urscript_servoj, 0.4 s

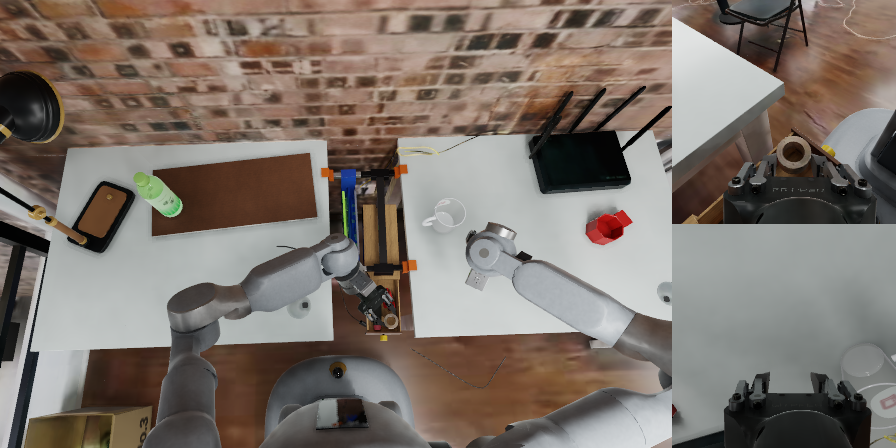R joints 19 22 -82 112 -44 6 -68, 448 -403 90, 33 -30 -89, 48 87 -11, 50. L joints 21 -74 53 -72 -5 -3 65, 264 -152 -49, -48 -50 -72, -67 74 -7, 40. Camera 168 5 1148, 31 -1 -95, -4 -100 0
servoj([0.3338, 0.3809, -1.4271, 1.9573, -0.7679, 0.1000, -1.1944]) # right
rq_move(130) # right
servoj([0.3698, -1.2924, 0.9324, -1.2609, -0.0923, -0.0597, 1.1291]) # left
rq_move(155) # left

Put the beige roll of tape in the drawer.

rq_move(129) # right
servoj([0.3900, -1.3121, 0.9434, -1.2061, -0.0795, -0.0983, 1.1099]) # left
rq_move(255) # left
